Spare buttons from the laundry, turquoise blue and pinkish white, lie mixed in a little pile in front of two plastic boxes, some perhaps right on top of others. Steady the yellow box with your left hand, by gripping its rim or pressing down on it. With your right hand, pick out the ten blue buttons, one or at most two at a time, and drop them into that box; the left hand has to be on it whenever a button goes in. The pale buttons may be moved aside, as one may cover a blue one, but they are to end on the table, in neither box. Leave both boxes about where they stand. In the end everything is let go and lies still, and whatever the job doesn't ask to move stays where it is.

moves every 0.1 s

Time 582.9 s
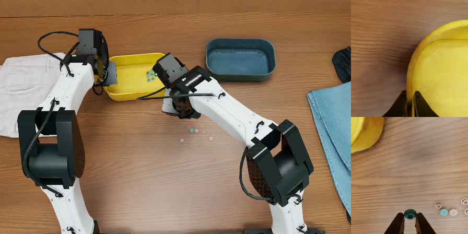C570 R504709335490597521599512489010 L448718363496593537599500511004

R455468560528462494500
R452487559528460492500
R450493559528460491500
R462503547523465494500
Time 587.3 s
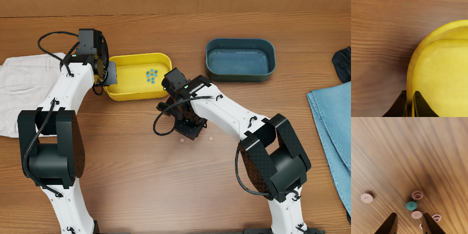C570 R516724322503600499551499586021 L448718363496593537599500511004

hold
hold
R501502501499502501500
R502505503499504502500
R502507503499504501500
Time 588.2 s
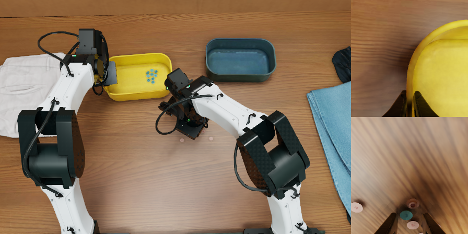C570 R517727323502600498553500585021 L448718363496593537599500511004

R499502499
hold
hold
R499500499500502500495
R499501499500502500495
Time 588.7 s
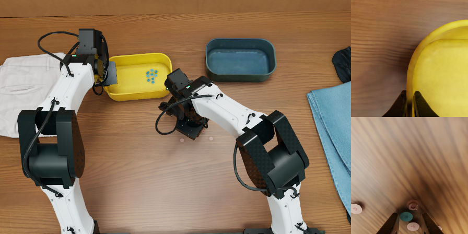C570 R517727323502600498553500585018 L448718363496593537599500511004

R499501499500502500494
R499500499499501500494
R496484503503501503495
R494467507508501506495
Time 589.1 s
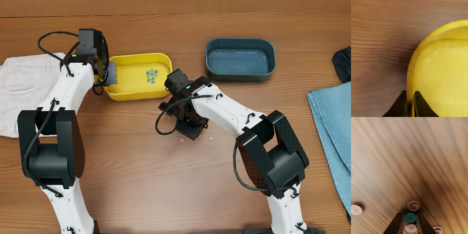C570 R517727322502600498553501584010 L448718363496593537599500511004

R486453520512506509495
R478440532515511512495
R467434547519517516495
R463431554520522518495
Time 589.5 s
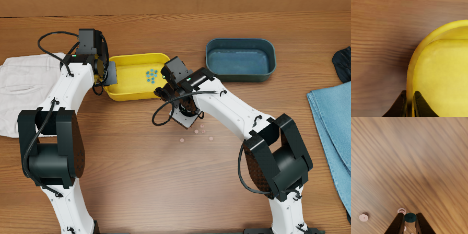C570 R510716332492599511561496579010 L448718363496593537599500511004

R458443558520525518507
R454457562520526519500
R453480562517526517500
R455496558514526515500
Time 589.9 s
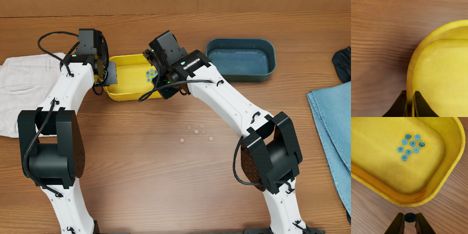C570 R495705354477591535579496561010 L448718363496593537599500511004

R467509546511521514500
R477515532508515513500
R490515516503508510500
R499520505499504506500
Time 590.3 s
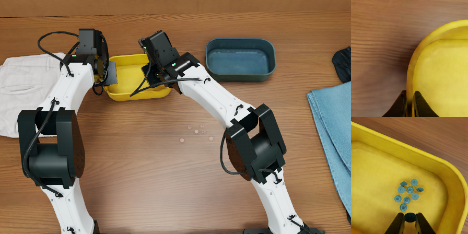C570 R487710364470583547587503550010 L448718363496593537599500511004

R502520499497501503500
R503515500498501502500
R502508501
R501504501499500502500
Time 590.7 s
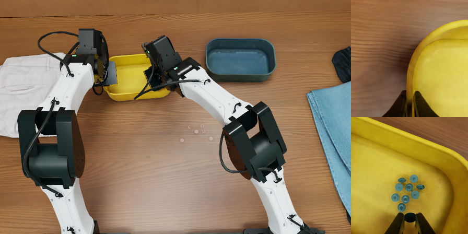C570 R488715364469583546587505550010 L448718363496593537599500511004

R501502500
hold
hold
hold
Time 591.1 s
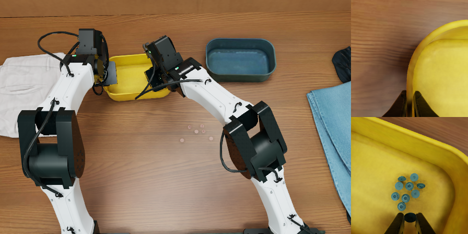C570 R488716364468583545586507550010 L448718363496593537599500511004

hold
R500499501500501500514
R500499501500501500513
R499479502504501502507
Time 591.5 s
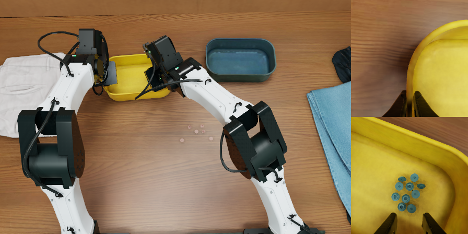C570 R488716364468583545586507550022 L448718363496593537599500511004

R498458504507501505500
R510445496506502504500
R522430489506502504500
R540426479505504501500
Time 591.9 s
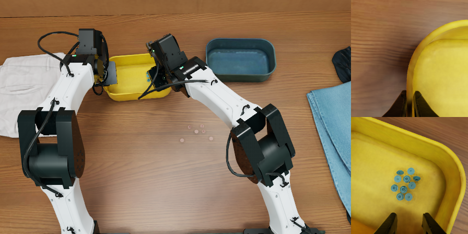C570 R493709361468583545587507549022 L448718363496593537599500511004

R552431473503506499500
R561450466500509496500
R564467464499510494500
R566477462498511492500
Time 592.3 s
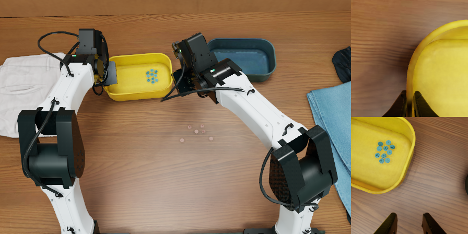C570 R512698349475587543591505542022 L448718363496593537599500511004

R568480462498513491500
R569479463499513491500
R569478464499514491500
R569483465498513491500
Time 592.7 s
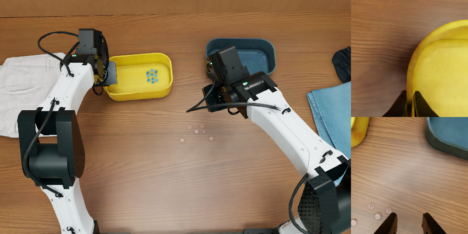C570 R534696336489592538595499530022 L448718363496593537599500511004

R569489466498512492500
R559499474498509495500
R549507482497506498500
R532510490498502500500
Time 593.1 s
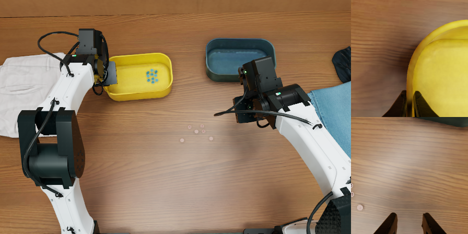C570 R552698328498594534598496518022 L448718363496593537599500511004

R520509495499499502500
R508503499501497503500
R504499500501496503500
R501497500501497502500
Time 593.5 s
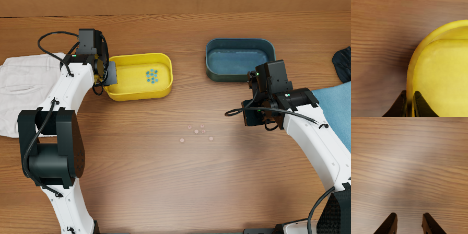C570 R558703327496595530599499517022 L448718363496593537599500511004

R500497500501497501500
R500497500
R500497500
R500496500
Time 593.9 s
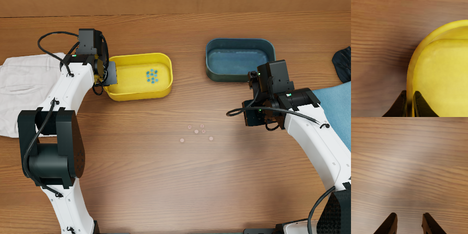C570 R558703327495595530598500518022 L448718363496593537599500511004

R500496500
R500496500
R500496500
R500496500
R500496500
R500496500
R500496500
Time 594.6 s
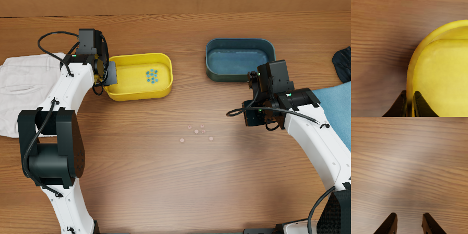C570 R558703327495595530598500519022 L448718363496593537599500511004

R500496501
R500496501
R500496501
R500496501
R500496501
R500496501
R500496501
R500497500
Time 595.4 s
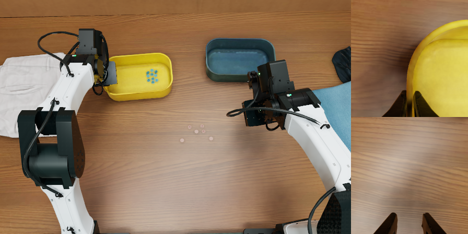C570 R558703327495595530598499519022 L448718363496593537599500511004

R500498500
hold
hold
hold
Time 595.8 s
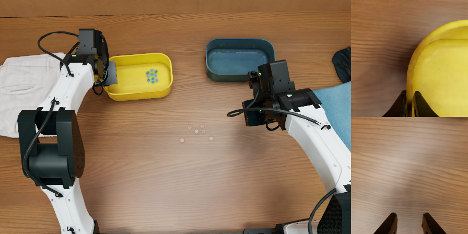C570 R558702327495595531598499519022 L448718363496593537599500511004

L500500500500500500536
L500500500500500500536
L501484503504499499518
L502467505508499499500
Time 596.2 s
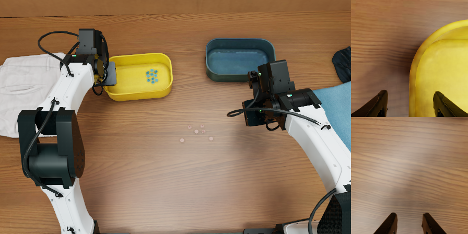C570 R558702327495595531598499519022 L447718363495593537599502510039

L501450503508499499500
L501434501508499498500
L497426492509500498500
L492423486510500498500
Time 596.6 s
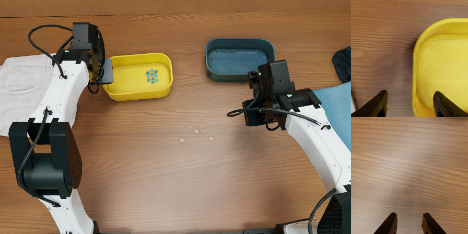C570 R558702327495595531598499519022 L447705358494593537599502510039

L490435476509500498500
L487450472508500498500
L490470472505500497500
L494483475502500497500
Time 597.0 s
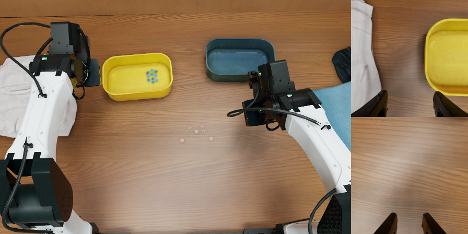C570 R558702327495595531598499519022 L442691349492590543599503511039

L499490486502501497500
L502492493502501496500
L503492497502501496500
L503492498502500496500
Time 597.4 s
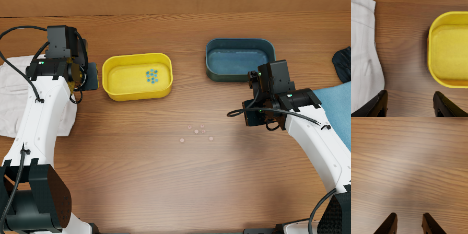C570 R558702327495595531598499519022 L441690347492591542599504510039

L503492498503500496500
L503491499503500496500
L503491499503500496500
L503491500503500496500
L503491500503500496500
L503491500503500496500
L503491500503500496500
L503491500503500496500
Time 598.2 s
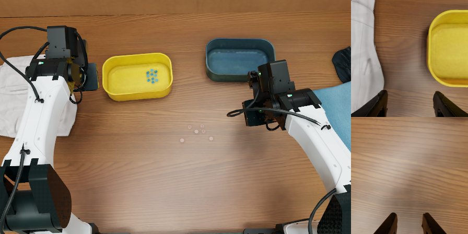C570 R558702327495595531598499519022 L441690347493591542599503510039

L503491500503500497500
L502492500503500497500
L501496500
hold
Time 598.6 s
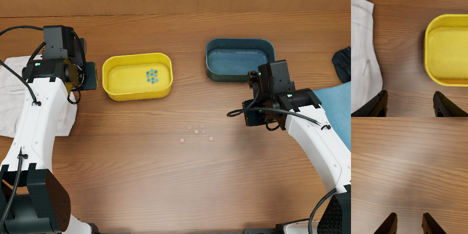C570 R558702327495595531598499519022 L442688347495590544600500510039

hold
hold
hold
hold
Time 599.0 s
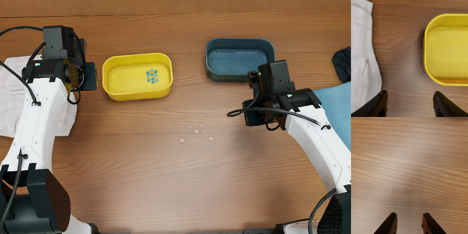C570 R558702327495595531598499519022 L442688347496590544600500510039

hold
hold
hold
hold
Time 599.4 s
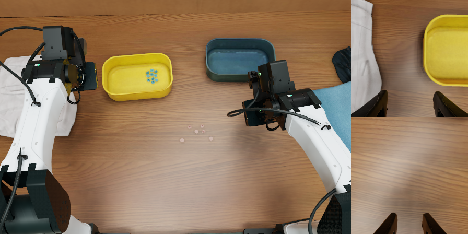C570 R558702327495595531598499519022 L442688347496590544600500510039

hold
hold
hold
hold
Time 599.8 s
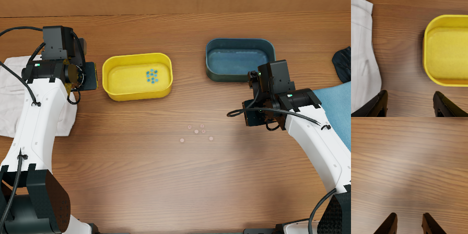C570 R558702327495595531598499519022 L442688347496590544599500510039

hold
hold
hold
hold
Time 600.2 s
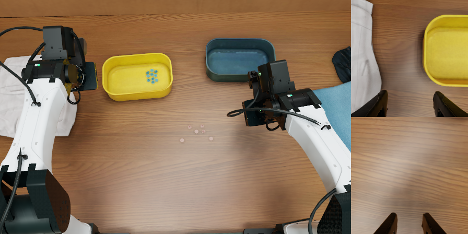C570 R558702327495595531598499519022 L442688347496590544599499510039

done
